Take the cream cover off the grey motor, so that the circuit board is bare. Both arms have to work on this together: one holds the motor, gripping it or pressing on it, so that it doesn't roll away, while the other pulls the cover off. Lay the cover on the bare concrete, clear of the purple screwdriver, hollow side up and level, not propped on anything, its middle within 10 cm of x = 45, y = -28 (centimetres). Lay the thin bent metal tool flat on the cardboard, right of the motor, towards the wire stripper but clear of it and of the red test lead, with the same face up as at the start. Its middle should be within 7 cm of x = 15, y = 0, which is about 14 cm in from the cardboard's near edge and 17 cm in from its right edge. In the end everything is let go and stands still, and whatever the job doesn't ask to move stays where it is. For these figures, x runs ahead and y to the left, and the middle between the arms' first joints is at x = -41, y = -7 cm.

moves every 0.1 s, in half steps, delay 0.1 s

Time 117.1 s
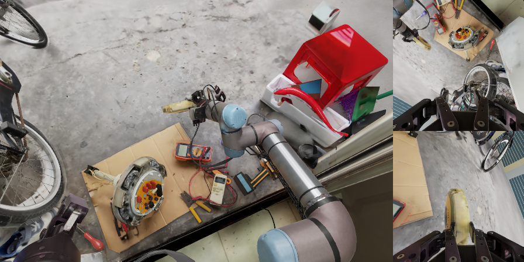C565 R495719387450565558490429570033 L440607259458574552448528419057

R540530520512500495490
R541530518514500496490
R541530518514500496490
R541530518512500495490
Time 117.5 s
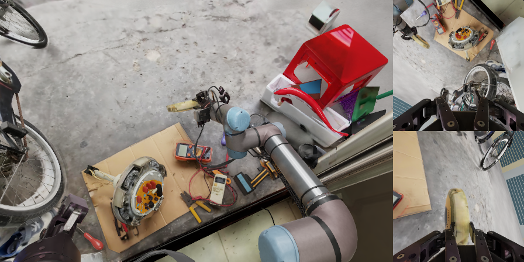C565 R500722389451562561489426566033 L440607259458574552448528419057

R541530516512502495490
R541530516512502495490
R542530514512502495490
R542530514512502495490
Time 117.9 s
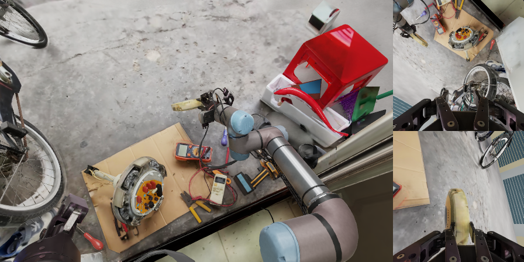C565 R505724391453560565488423562033 L440607259458574552448528419057

R542530512512502495490
R542532512512502495490
R542532512512500495490
R540530511512500495490
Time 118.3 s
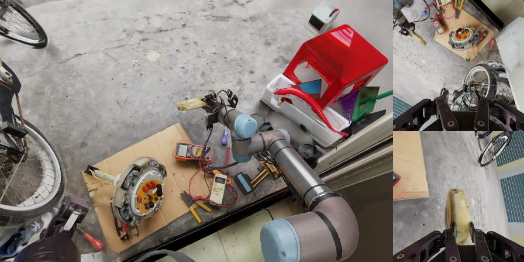C565 R510727392455557569487420558033 L440607259458574552448528419057

R540532511512500495490
R539532509512502495490
R540534507512502495490
R540534507512502495490
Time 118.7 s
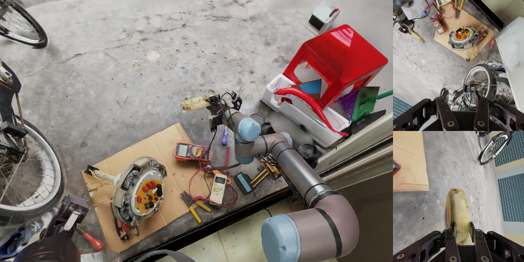C565 R515730394456554572486417554033 L440607259458574552448528419057

R542536506512502495490
R542536506512502495490
R542536506512502493490
R538534506510502494490
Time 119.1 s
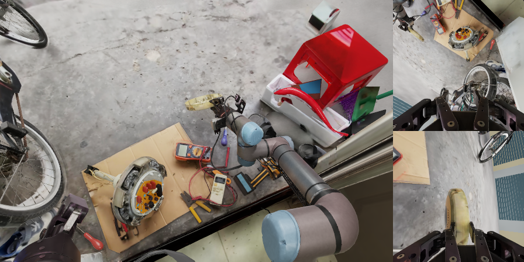C565 R520733394458551575485415550033 L440607259458574552448528419057

R534534505510502494490
R532536503507502496490
R529536502507502496490
R527536501505500495490
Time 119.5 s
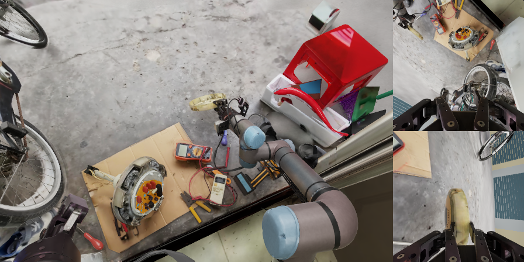C565 R524736395460549577483413546033 L440607259458574552448528419057

R525534501505500495490
R520532502505500495490
R518530501
R516528500505500497490
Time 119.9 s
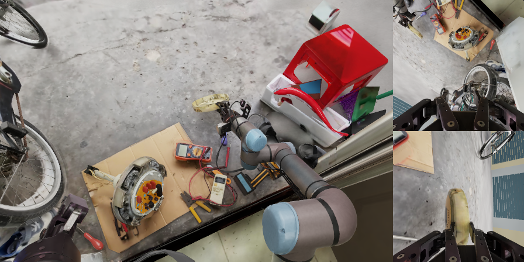C565 R527739395461548579482412544033 L440607259458574552448528419057

R515526500
R512526501
R508524500
R506524500
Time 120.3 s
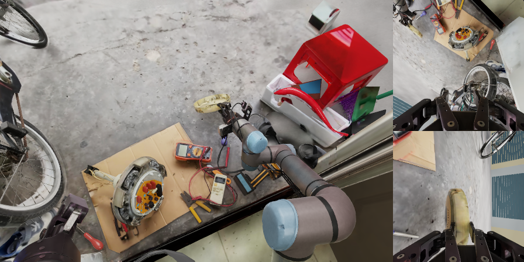C565 R529741395461546580481411543033 L440607259458574552448528419057

R504522501501500498490
R504522501
R502520501
R502520501
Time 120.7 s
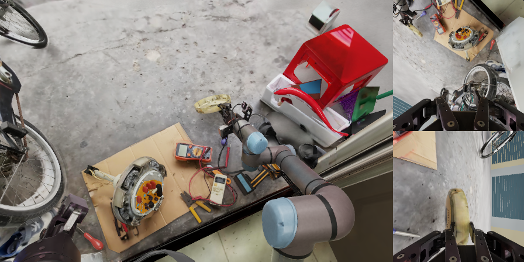C565 R529743395461546580481411542033 L440607259458574552448528419057

R502518499
R502518499
R502518499
R502518501
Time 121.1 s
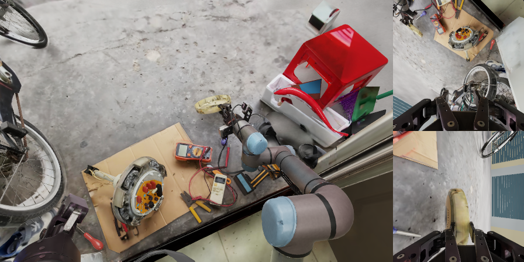C565 R530743395462546580481411542033 L440607259458574552448528419057

R502518501500500500490
R502518501
R502516501
R502516501
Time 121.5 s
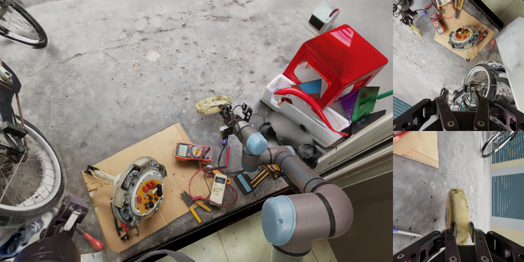C565 R530745395462546580481411542033 L440607259458574552448528419057

R502516501
R500516500
R501514498
R501514498
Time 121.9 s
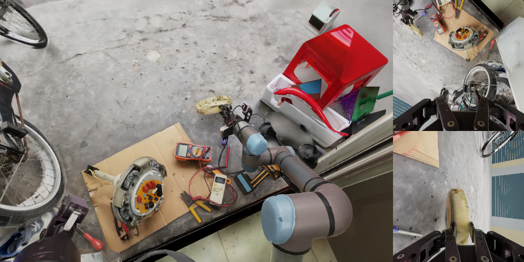C565 R530745396462546580481411542033 L440607259458574552448528419057

R501512498
R500510500
R498510499
R498508499
R498508499
R498508499
R498508499
R498508499
R498508499
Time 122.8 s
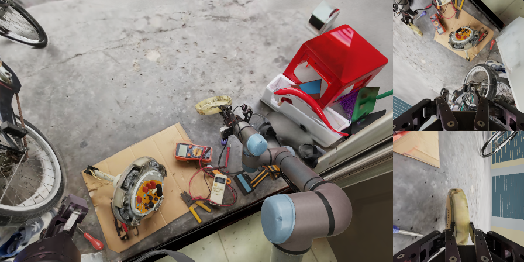C565 R530746396462546580481411542033 L440607259458574552448528419057

R498506499
hold
hold
hold
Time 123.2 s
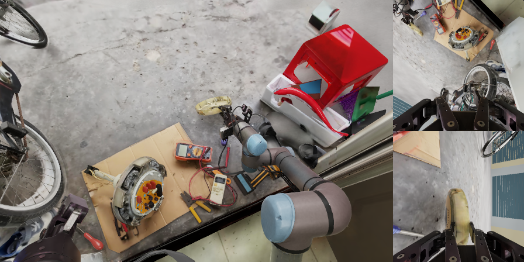C565 R530747395462546580481411542033 L440607259458574552448528419057

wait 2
R500500500
hold
R500504500
R500506500
R500508500
R502508501
R502508501
R502510501
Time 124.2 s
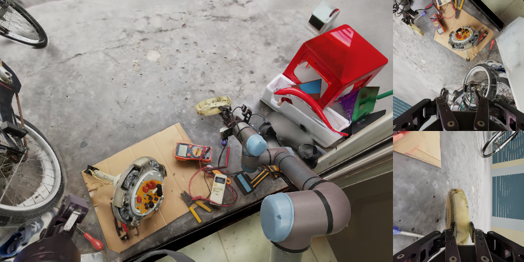C565 R530748395461546580481411542033 L440607259458574552448528419057

R502510501
R502510501
R502510501
R502510501
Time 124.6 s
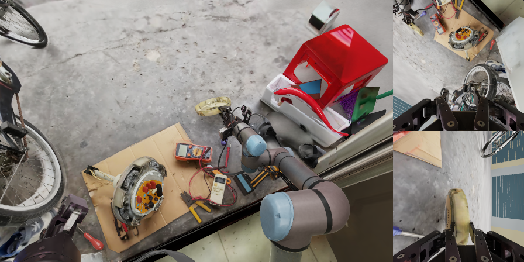C565 R530749395461546580481411542033 L440607259458574552448528419057

R502510501
R502510501
R502508499
R502508499
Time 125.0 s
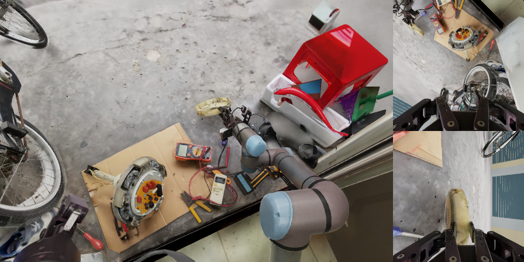C565 R530750396461546580481411542033 L440607259458574552448528419057

R502510499
R502512499
R502514499
R500500500
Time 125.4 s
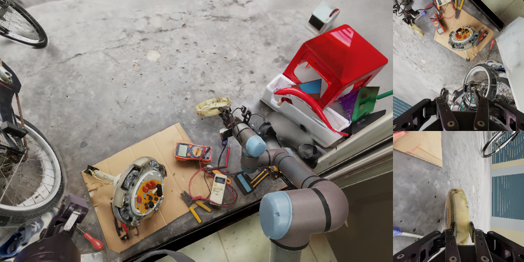C565 R530750396461545580481411541033 L440607259458574552448528419057

hold
R501498498
R501496498
R502494499
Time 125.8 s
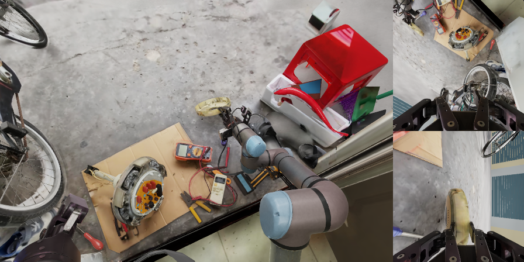C565 R530750395461546580481411542033 L440607259458574552448528419057

R503492497
R502492499
R502494499
R502506499501500498515
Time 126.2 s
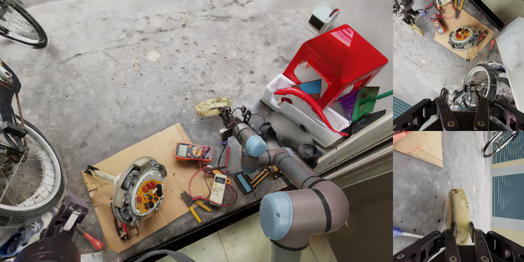C565 R530750395461546580481411542033 L440607259458574552448528419057

R504520499499500498515
R504532499497500495515
R504540499495502495515
R504550499490502493530
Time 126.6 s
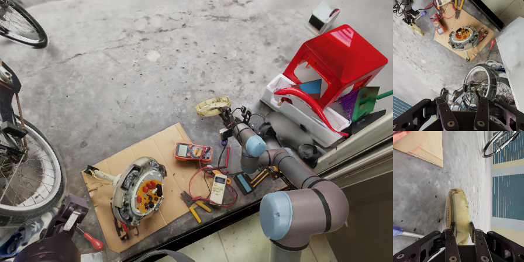C565 R530752395462547580479412542047 L440607259458574552448528419057

R502552499484502491516
R502550501481500493515
R501548504481500493532
R498548506481500493523
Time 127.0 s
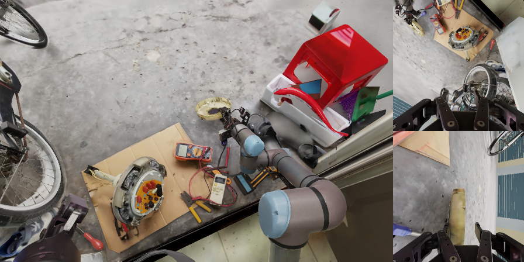C565 R530757395464553577477415548063 L440607259458574552448528419057

R497548510482500491517
R498544508484500491517
R498544506482500491516
R499546504482500491508
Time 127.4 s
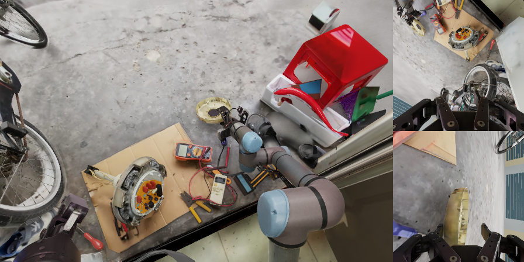C565 R530763396466560572474420554080 L440607259458574552448528419057

R500548500480500490508
R502540501483500493508
R504540495484500491500
R507540490484500491500
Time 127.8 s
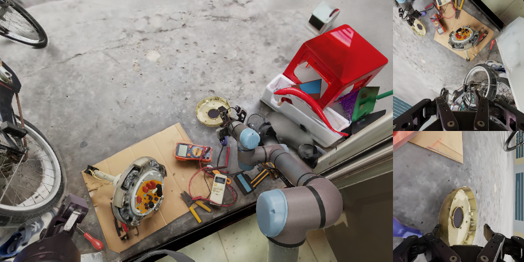C565 R530768396468566568471425560087 L440607259458574552448528419057

R508536488484500491500
R510532480487502494500
R513526477491502495500
R515512469
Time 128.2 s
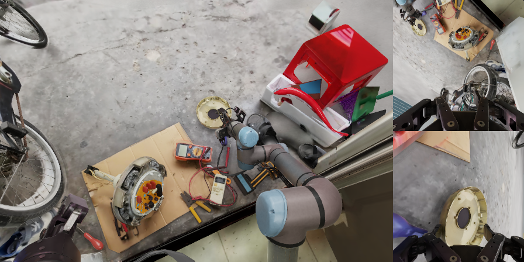C565 R531772394470571564469429564087 L440607259458574552448528419057

R519502464
R522490460
R529450450491500495500
R534412439482500491500
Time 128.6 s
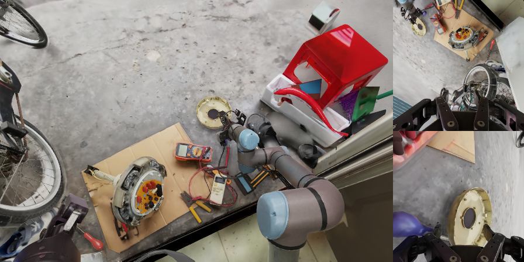C565 R532772390471572563469430565087 L440607259458574552448528419057

R537380427474500489500
R541358422470500487500
R541344420474500489500
R534376439482500491500
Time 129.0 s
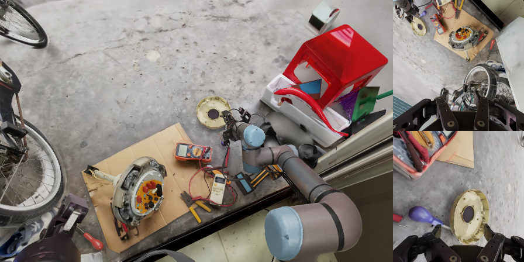C565 R536758382474579555466439571087 L440607259458574552448528419057

R531372440487500494500
R533368443493500496500
R534354439
R537342436
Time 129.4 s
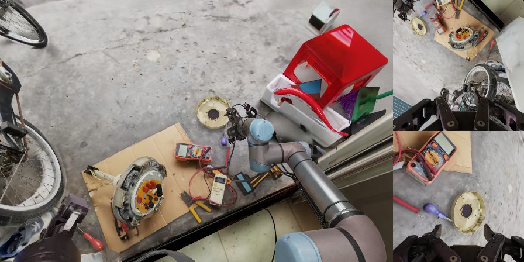C565 R540742375476582551464443574087 L440607259458574552448528419057

R535334433
R529372448
R529368448
R529362448
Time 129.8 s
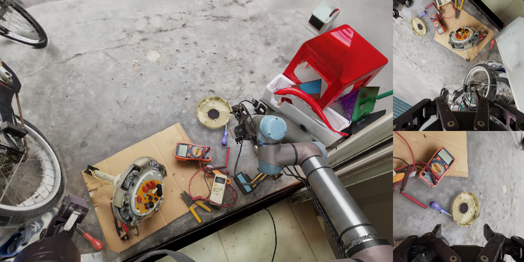C565 R544725368476583550464444575087 L440607259458574552448528419057

R524390459
R517420469
R511452482
R507474491
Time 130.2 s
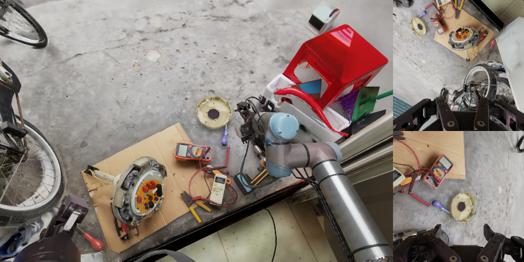C565 R546713363476583551464444575087 L440607259458574552448528419057

R505486495
R504490499
R504494499
R504494499
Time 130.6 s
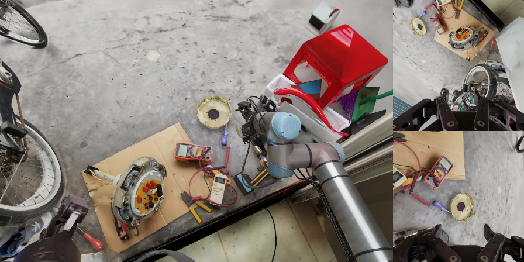C565 R546711363476583551464444575087 L440607259458574552448528419057

R502496499
R502496499
R502496499
R502496499
R502496499
R502496501
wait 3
R498508508498502499460
R492516514498502499460
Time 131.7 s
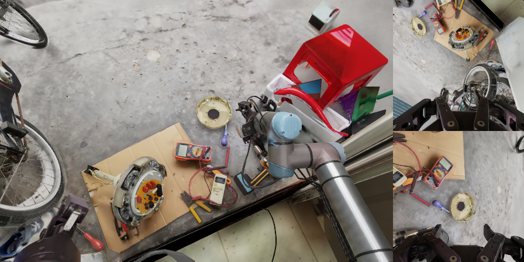C565 R546711363476583551464444575087 L440607259458574552448528419057

R486526521498502499460
R480536526
R478536527498500499460
R477538529498500499460
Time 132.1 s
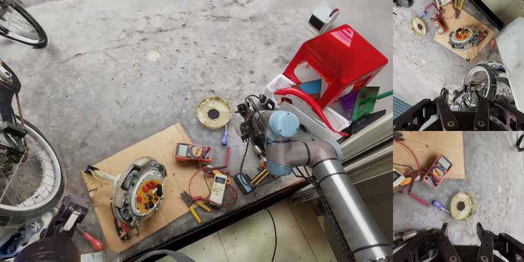C565 R545714366477583550465445575048 L440607259458574552448528419057

R477538529498498499460
R477538529498498499460
R481532524498498499462
R481532524498500499475
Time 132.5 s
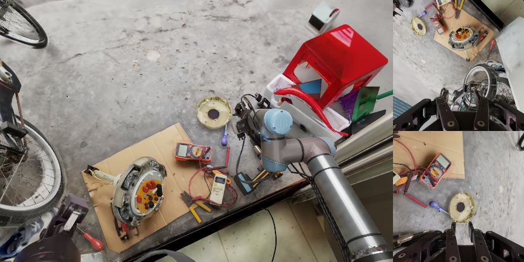C565 R543718368477584550464445576015 L440607259458574552448528419057

R481532524498500499489
R480534526
R478536527
R477538529
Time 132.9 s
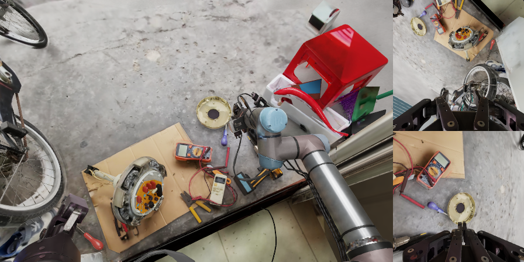C565 R540722372477584549464446576003 L440607259458574552448528419057

R477538529
R477538531499500498500
R477540531
R481532524
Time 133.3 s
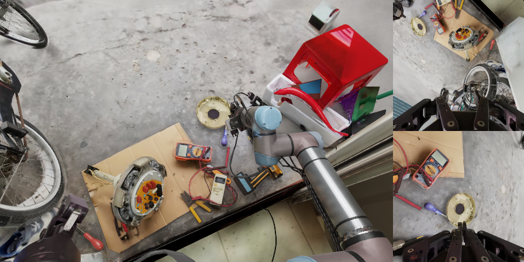C565 R538725375477584549464446576003 L440607259458574552448528419057

R481532522
R481532524498500499496
R478534525498500499514
R478536527
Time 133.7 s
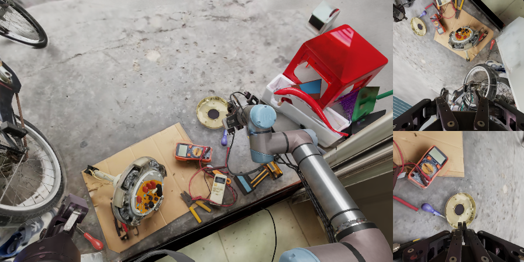C565 R536729378478585548464447577002 L440607259458574552448528419057

R477538529
R477540529496500499500
R477540529496500499495
R477540529496498499486
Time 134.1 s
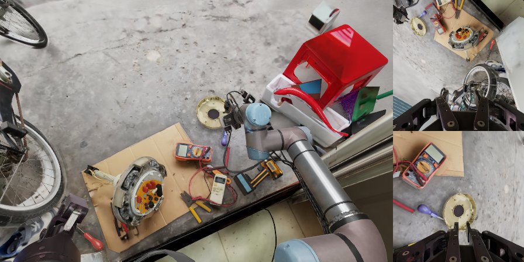C565 R534732381478585548464447577018 L440607259458574552448528419057

R481532522498498499486
R481534522498498499486
R479534521498500499494
R478536525
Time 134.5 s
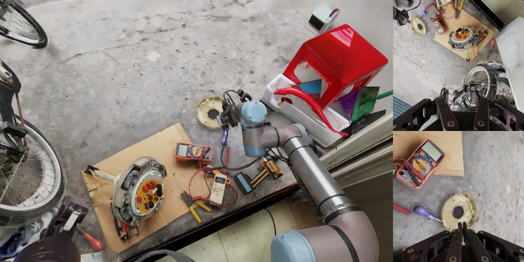C565 R532736384478586547463448577004 L440607259458574552448528419057

R478538527
R478538527
R477540529
R475540528498500499496
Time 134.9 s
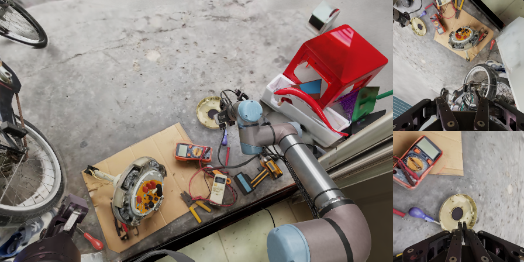C565 R529740387478586547464449578004 L440607259458574552448528419057

R475540528496500499514
R481532522
R481532522
R481534522
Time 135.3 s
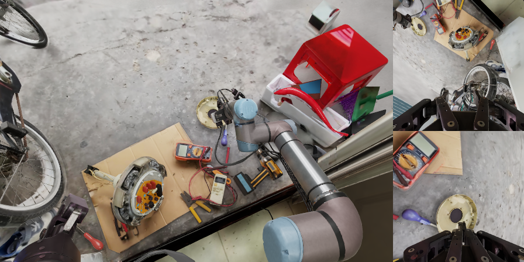C565 R527744391479586546463449578013 L440607259458574552448528419057

R479536523498498499495
R478540525498498499486
R476540526498498499486
R475540528499500498486
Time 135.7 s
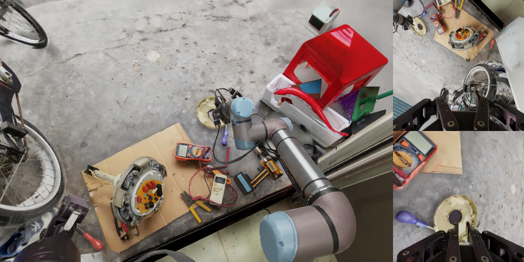C565 R525748394479587545463450578007 L440607259458574552448528419057

R475540528499500498494
R475542528
R481534522
R482534520
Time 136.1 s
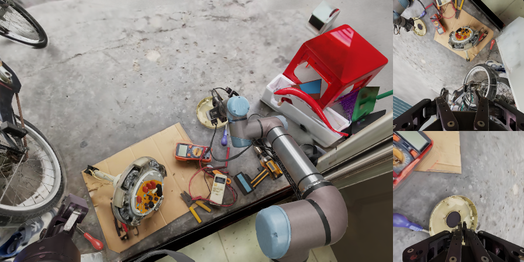C565 R522752397479587545463451579004 L440607259458574552448528419057

R482536520
R479538521498500499496
R478540525498500499514
R478542525
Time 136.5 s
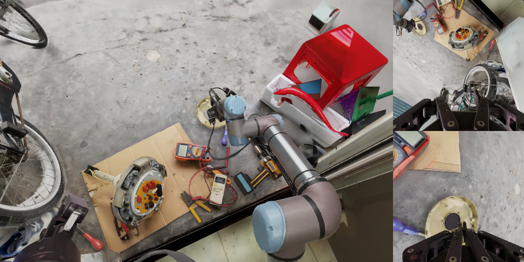C565 R521755399480587545463451579004 L440607259458574552448528419057

R478544525
R476544525496500499500
R480538519496500499495
R481540517496500499486
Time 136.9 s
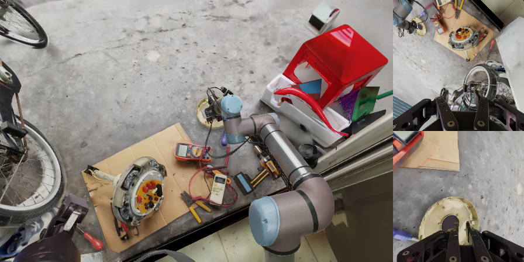C565 R518759403480587544463451579018 L440607259458574552448528419057

R483542516498500499486
R481546515498498499486
R481548515498498499494
R481550515
